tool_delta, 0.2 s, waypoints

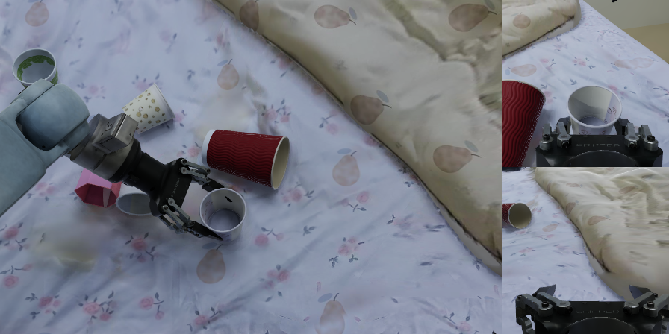R 366 799 176, -21 56 80, 96 -4 27, 104. L -40 859 344, 76 60 -24, -30 -1 -95, 61. Camera 913, 0 89 45, 100 0 0

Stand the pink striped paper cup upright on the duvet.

L491503511500504497498
